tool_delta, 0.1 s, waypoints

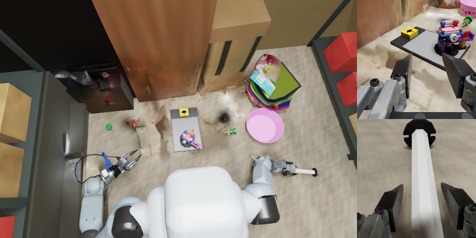R 754 1468 160, 89 46 -9, -10 0 -100, 46. L -252 1262 240, 69 29 66, 69 0 -72, 36. Camera 1493, -1 94 34, 100 1 0

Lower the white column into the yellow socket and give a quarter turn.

R503500501500500501499 L500500500500500500501
